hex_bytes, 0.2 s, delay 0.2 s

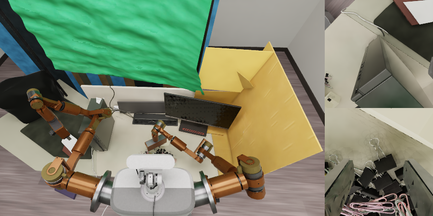R -67 1273 483, 0 100 0, 89 0 46, 34. L -582 889 428, -3 100 -3, -71 0 70, 84. Camera 1318, -1 83 56, 100 2 0

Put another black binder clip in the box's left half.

7FC80483E80780380498D800800800800800800028
